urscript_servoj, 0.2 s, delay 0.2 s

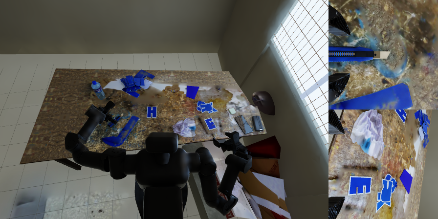R joints 37 -11 -59 -139 -8 43 72, 261 -439 165, 73 33 -60, 39 -92 -2, 105. L joints -45 67 -51 -93 33 55 -42, 478 406 48, 24 -24 -94, -68 -73 1, 69. Camera -195 14 1384, 50 -3 -87, -3 -100 2
servoj([0.6500, -0.1856, -1.0263, -2.4255, -0.1345, 0.7578, 1.2482]) # right
rq_move(0) # right
servoj([-0.7820, 1.1718, -0.8823, -1.6275, 0.5710, 0.9681, -0.7265]) # left
rq_move(87) # left

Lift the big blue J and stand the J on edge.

servoj([-0.9095, 1.2342, -0.8621, -1.7479, 0.5709, 1.1252, -0.8327]) # left
rq_move(0) # left
